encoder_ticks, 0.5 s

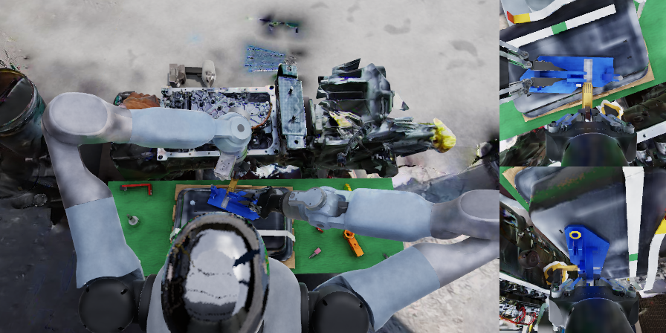R joints -131 -31 68 132 -109 7 -1, 318 -6 628, 23 73 -64, -95 30 0, 12. L joints 128 71 -87 -102 2 -28 56, 399 19 608, 0 -1 -100, 29 96 -1, 11. Camera -28 -38 1726, 38 1 -92, 6 -100 1
553,1700,2823,3547,813,2124,2035,12,3505,2853,1064,886,2075,1729,2688,11

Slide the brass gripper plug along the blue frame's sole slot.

554,1700,2823,3546,813,2124,2033,0,3502,2847,1065,867,2075,1738,2690,0
